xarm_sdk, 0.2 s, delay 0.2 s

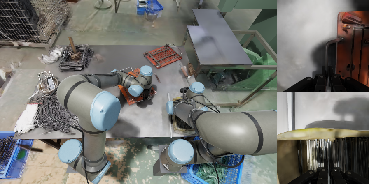R 337 -393 24, 9 0 -100, -3 -100 0, 6. L 410 -117 44, -3 -1 -100, 88 46 -3, 8. Camera -166 -45 980, 57 -2 -82, 0 -100 2
right.set_servo_cartesian([337.2, -393.4, 23.8, 179.9, -4.9, -1.9])
right.set_gripper_position(57)
left.set_servo_cartesian([409.6, -116.7, 44.5, -178.1, -0.4, 117.7])
left.set_gripper_position(75)

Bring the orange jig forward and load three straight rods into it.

right.set_servo_cartesian([337.1, -393.4, 20.0, 179.9, -4.9, -2.0])
right.set_gripper_position(65)
left.set_servo_cartesian([331.9, -101.7, 49.4, -177.5, 0.0, 110.0])
left.set_gripper_position(0)
